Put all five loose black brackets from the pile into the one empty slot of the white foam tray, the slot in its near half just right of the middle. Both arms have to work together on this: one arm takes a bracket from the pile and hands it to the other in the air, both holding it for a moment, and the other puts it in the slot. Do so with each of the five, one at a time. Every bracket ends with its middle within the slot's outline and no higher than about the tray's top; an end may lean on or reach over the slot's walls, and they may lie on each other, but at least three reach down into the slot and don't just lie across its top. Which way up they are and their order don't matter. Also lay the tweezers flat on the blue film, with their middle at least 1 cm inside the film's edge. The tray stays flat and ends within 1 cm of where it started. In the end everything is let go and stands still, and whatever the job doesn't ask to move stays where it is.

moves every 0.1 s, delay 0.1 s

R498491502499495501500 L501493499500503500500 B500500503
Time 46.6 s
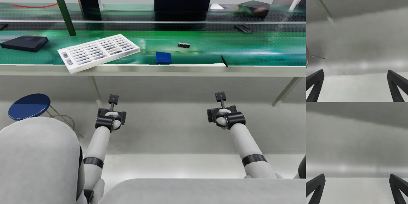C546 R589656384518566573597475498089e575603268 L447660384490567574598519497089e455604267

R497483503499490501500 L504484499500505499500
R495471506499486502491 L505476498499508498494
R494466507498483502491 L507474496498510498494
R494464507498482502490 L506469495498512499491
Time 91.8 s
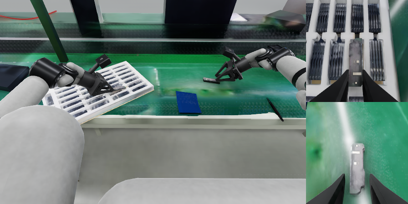C545 R577608392431571515522501598034e591546299 L460604365555573540559500419018e419569259

R500504501 L500505500
R501503501 L501504500
hold
hold
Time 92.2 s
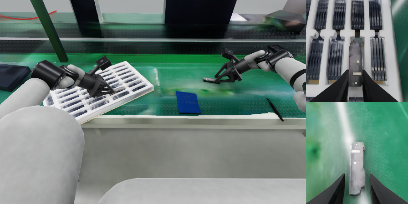C545 R577609392432571516522500597034e591547299 L460605365555573540559500419018e419570259

hold
hold
R501500500500500500480 L500500500500500499514
R500500500500500500480 L500500500500500499514
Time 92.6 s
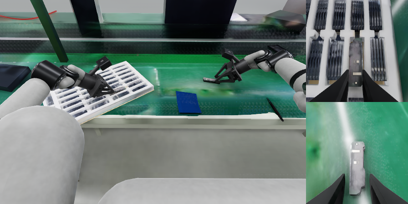C545 R577609392432571516522500597029e591547299 L460605365555573540559500419020e419570259

R500500500500500500489 L500500500500500500509
hold
hold
hold
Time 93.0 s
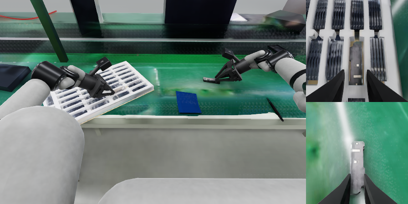C545 R577609392432571516523500597018e591547299 L460606365555573540559500419031e419570259

R500501500500500500506
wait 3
R499493500 L500492500
R498485500 L501484500
R487479498500496500500 L512477503501503498500
R478473500501493500500 L523472507502506497500
R470477499502491500500 L533480508501508496500
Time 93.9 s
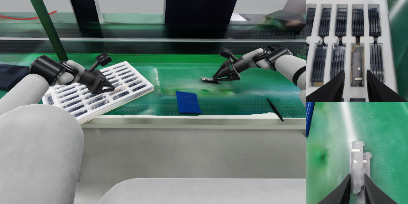C545 R573606390430571511518502598018e591544299 L462600366556572541558501418031e419569261

R465483497501490500500 L537488508501509495500
R465488495500490500500 L535491510501509495500
R478493497500494501500 L523493507501507497500
R475491497500492501500 L524490507502507497500
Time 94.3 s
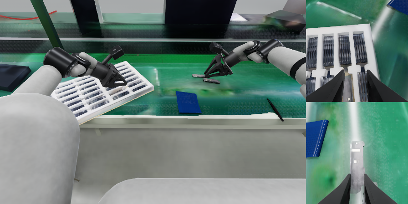C545 R561601389430571504506500600018e590542299 L475596370565568535548499412031e422568268

R469490495500490501500 L530491508502508496500
R461487495500488501500 L538491509501510495500
R472488498501492500500 L526492507501507497500
R473491497501493500500 L525490508502507497505
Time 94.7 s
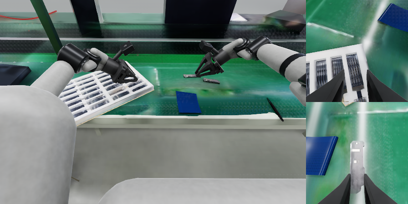C545 R549599387429570494493502600018e586542301 L486593373571564529539499408031e427568274

R470491496501493500500 L531492508502509496505
R465492494500492501500 L538492509501510496500
R472492496500494501500 L527492505501507497500
R474494496500496500500 L524494506501505497500
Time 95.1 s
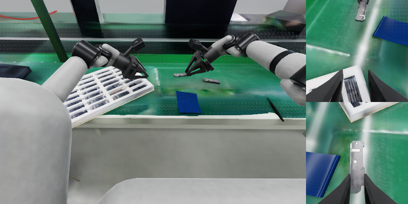C545 R538597385429569488484500599018e583541302 L498591377576560523530499404035e432568281

R474496495500497499500 L526499506501505498500
R475495496 L526501504500506498500
R480494498500499501500 L523501502500505498500
R486495499 L517504504
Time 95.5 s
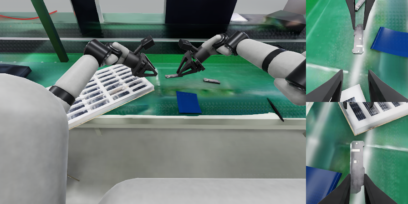C545 R529596383430570484480501598018e581541303 L506591379579558519524499403035e438569285

R489497499 L515507501500502499500
R490497499 L514505501
R493496500 L507502502
R496496501 L506503501
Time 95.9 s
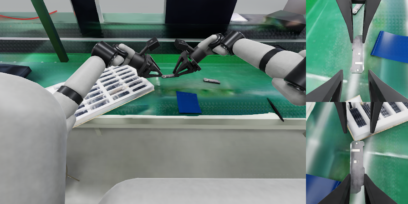C545 R525596382430569484479502598018e581541303 L511593380580557517522499402035e441570287

R498497501 L506503501
R498497501 L507505501
R498497501 L508505501
R498497501 L507505502
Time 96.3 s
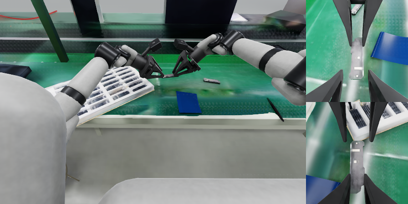C545 R525596382430569484479502598018e581541303 L513594380580557517522499402035e442571288

R498498500 L505504501
L503502500
hold
hold
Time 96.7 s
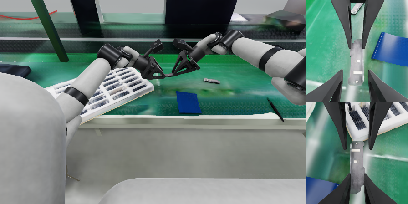C545 R524595382430569484479501598018e581541303 L514595381580557517522499402035e443571288

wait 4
L501500500500500500478
L501500500500500500478
L500500500500500500489
hold
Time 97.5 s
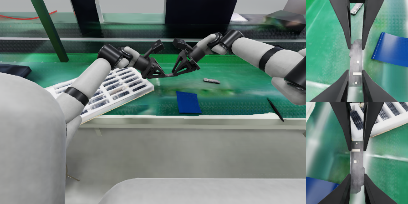C545 R524595382430569484479501598018e581541303 L515595381580557517522499402018e443571288

hold
hold
L500500500500500500506
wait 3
R500500500500499500517
R500500500500499500517
R500500500500500500511
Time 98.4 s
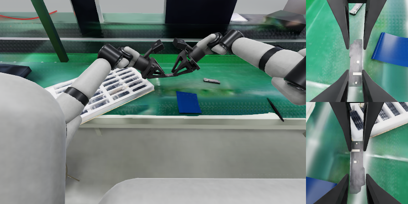C545 R524595382430569484479501598028e580541303 L515595381580557517522499402018e443571288

hold
R502500501
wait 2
R507496501 L493499499
R512491502 L486499498
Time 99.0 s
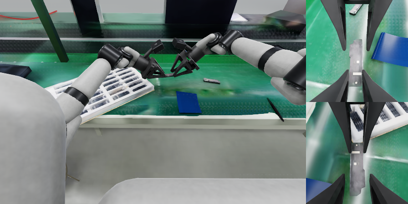C545 R524595382430569484479501598034e581541303 L515595381580557517522499402018e443571288

R522489505501502500500 L476497494500498501500
R531489507501504499500 L466497492499496501500
R537497506499507499500 L462500490498494502500
R536502506499509500500 L461503489497492503500
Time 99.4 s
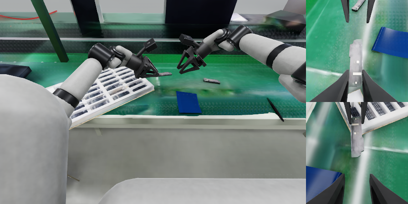C545 R532592384430570487482500598034e583539302 L506593379579558520525501403018e438571284

R534506506500509500500 L465503490498492502500
R534507506500510500500 L464502490498491502500
R535510506499510500500 L463503489497491503500
R537511506499511500500 L462503489497491504500
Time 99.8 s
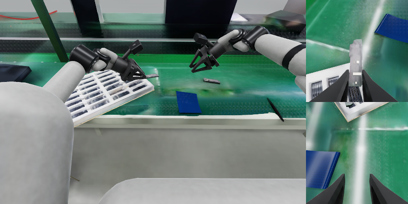C545 R545592387429571495493500600034e589538300 L492593375574561528535500406018e430570276

R537510506500511500500 L462502489498491503500
R539510506499511500500 L462502488498491503500
R539510506499511500500 L462504487497491503500
R537511505500511500500 L463504487497491503500
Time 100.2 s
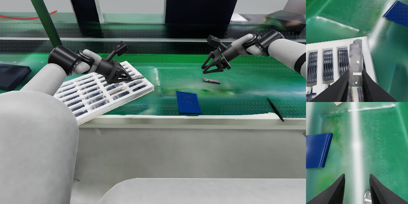C545 R559595389429571505507500600034e592539298 L478593371567565536547500412018e423569268

R534513505500510499500 L466504489498491503500
R530511504499508500500 L472505490498493503500
R517507502500504500500 L485504493498496501500
R507510501500502500500 L490507494498498500500
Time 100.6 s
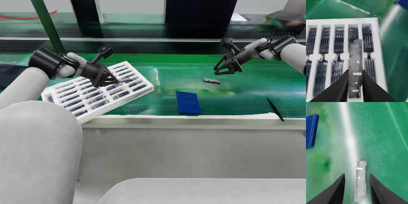C545 R574598392431571514520500598034e594540297 L465594367560568541556501417018e419569262

R504513501500502500500 L490509495499498500500
R505515501 L489510496499497501500
R507514500499502500500 L493508497
R503510499 L496503498
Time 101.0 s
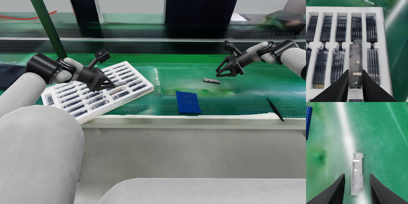C545 R576602393432572516523499597034e593541298 L462598366558569542559500419018e419570259

R499508499 L496503499
R499509499 L497505499
R499511498 L497507499
R499512497 L498507500
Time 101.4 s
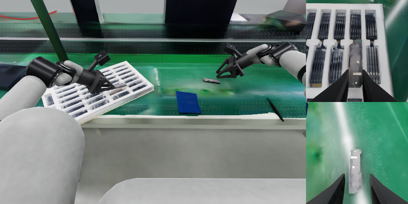C545 R577604393433572517523499597034e592543299 L462600365559569542558500419018e419570258

R499511497 L497507500
R499507498 L498504500
R499505498 L499503499
R499503498 L498502500
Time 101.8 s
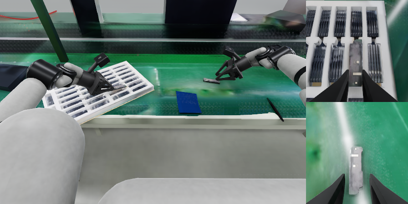C545 R577607393432572517523499597034e591544299 L461601365558569543559500419018e419571258

R499503498 L499501500
R499503499
R500502499
R499503498
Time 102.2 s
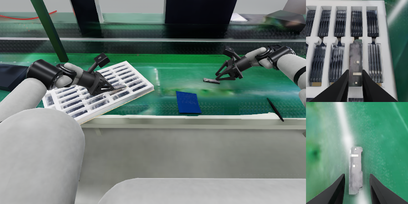C545 R577607393432572517523499597034e591545299 L461601365558569543559500419018e419571258

R499502499
hold
hold
hold
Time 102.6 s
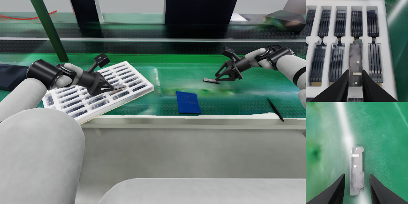C545 R577607393432572516523500597034e591545299 L461602365558569543559500419018e419571258

hold
R501503500 L500503500
R501506499 L500506500
R500508498 L499507500
R500507500 L499506499
R499506501 L500506500
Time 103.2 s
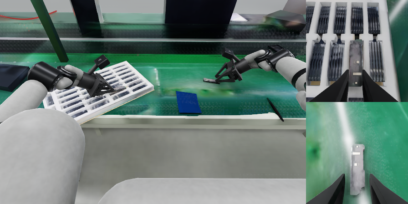C545 R577609392432572516523500597034e591546299 L460604365558570542559500419018e419571258

R498504500 L500505500
R499503499 L500503500
R500501500
hold
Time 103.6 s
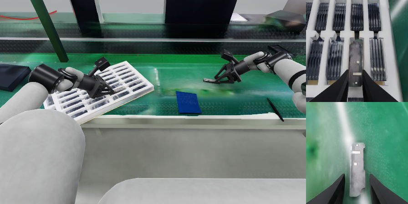C545 R577611392432572516523500597034e590548300 L460605365558570542559500419018e419572257

hold
hold
hold
R499500500500500500479 L500500500500499500514
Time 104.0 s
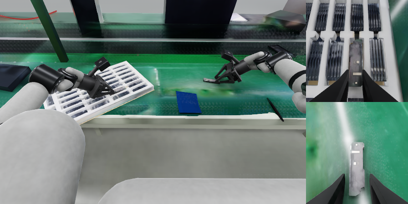C545 R577611392432572516523500597034e590548300 L460605365558570542559500419018e419572257

R499500500500500500479 L500499500500499500514
R500499501500501500490 L501499500500500500509
hold
hold
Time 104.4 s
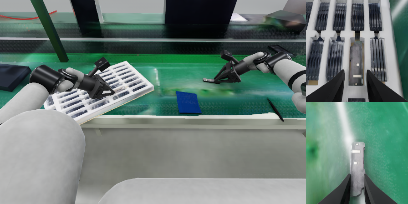C545 R577611392432571516523500597018e590548300 L460606365558570543559500419031e419572257

hold
R501501500500500500506
hold
hold
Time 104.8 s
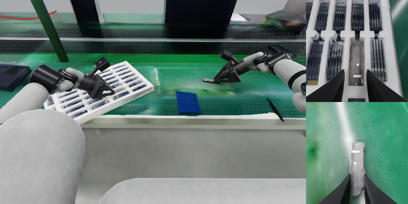C545 R577611392432571516523500597018e590548300 L460606365558570543559500419031e419572257

hold
hold
R499494500 L500493500
R499487500 L501486500
R491480499501497500500 L510479503501503499500
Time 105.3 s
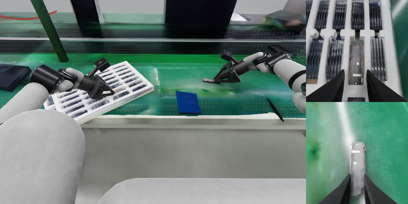C545 R576611391431571515522501598018e590547299 L460605365557570543560500420031e419572258

R486474501501496500500 L519475506502505498500
R476478499501493499500 L528481507501508497500
R466482498502489500500 L533487507500509497500
R469488498502490500500 L528489508501507497500
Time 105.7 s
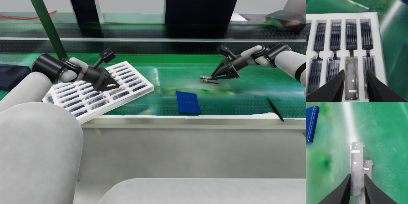C545 R570604390431572509515502599018e591542299 L468598367562568539554499416031e420569262

R467490497501490500500 L528487510503508497500
R463489495500488500500 L533490510502509497500
R461487495500488501500 L534491509501509497500
R461487495501489500500e493500503 L534488510502509497505
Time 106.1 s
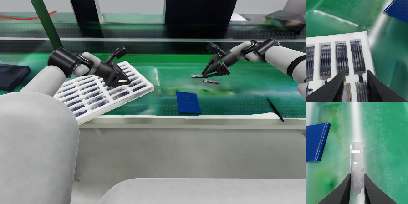C545 R558601389430571501503502600018e588541300 L480595371568565533545498411031e424569269

R462489494501488500500e492501504 L534488511503510497505
R464491494500489500500 L534489510502510496500
R463491494500491500500 L533490509502509496500
R463492494500492500500 L534491509502509497500
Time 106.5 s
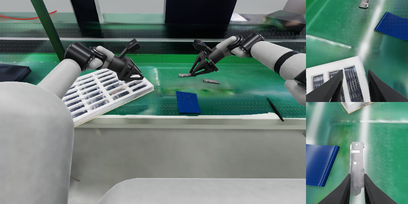C545 R543598386430571491488501599018e585541302 L493592375574561526534499406035e430569277

R468491495501493500500 L531493507502508498500
R467493494501495500500 L528496507502506498500
R471496494500497500500 L525500506501505498500
R478496497 L521502503500505498500
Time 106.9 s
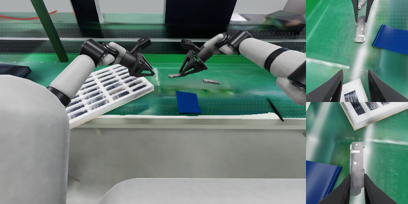C545 R531597383432571485481502598018e582541303 L504591379578559521526500403035e436569284

R485496499 L517503502500503499500
R487496499 L514503503
R488496499 L514505502501502500500
R488496499 L510504502
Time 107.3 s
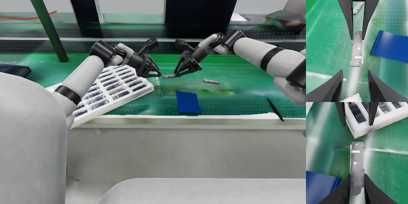C545 R526596383431571485480502598018e581541303 L510592379580558518523499403035e440570287

R492497500 L507504502
R495497500 L507503502
R497497500 L507504503
R497497500 L507504503
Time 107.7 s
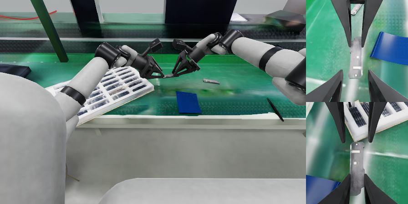C545 R525596382431571485480502598018e581541303 L513594380580558517522499402035e442570288

R496497500 L506503502
R497497501e496495501 L504501501
R498498501e496495501
R500498502
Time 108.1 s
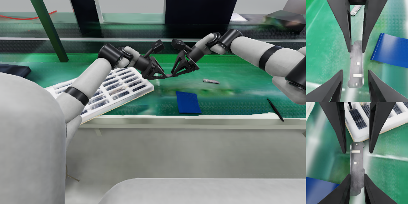C545 R524596382431571484479502598018e581540303 L515595380580557517522499402035e443571288

hold
hold
hold
hold
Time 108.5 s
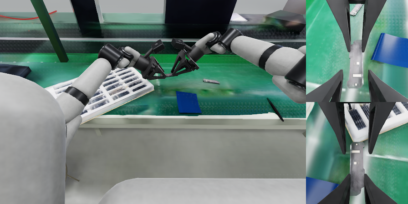C545 R524595382431571485479501598018e580540303 L515595381580558517522499402035e443571288

L500501500500500500478
L500501500500500500478
L499500500500500500489
hold
